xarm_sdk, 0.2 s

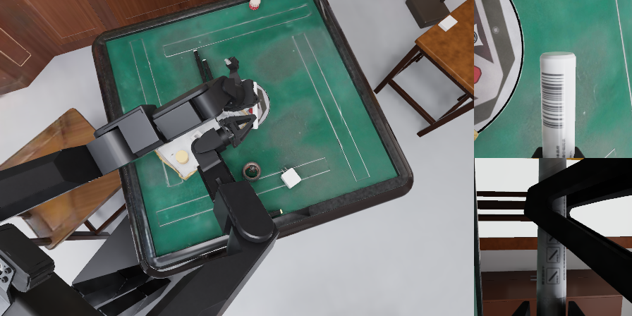R 576 -43 139, 92 -38 10, -8 7 99, 19. L 627 -13 144, 53 -33 -78, 47 -65 59, 14. Camera 292 -211 926, 20 16 -97, 60 -80 -1
right.set_servo_cartesian([575.8, -43.3, 139.2, 84.1, 2.0, 67.5])
right.set_gripper_position(163)
left.set_servo_cartesian([627.0, -12.8, 144.1, 142.7, -11.0, 44.2])
left.set_gripper_position(119)

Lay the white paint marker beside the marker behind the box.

right.set_servo_cartesian([575.8, -43.4, 139.1, 84.1, 2.2, 67.5])
right.set_gripper_position(254)
left.set_servo_cartesian([626.3, -13.1, 143.6, 142.7, -10.8, 44.1])
left.set_gripper_position(74)
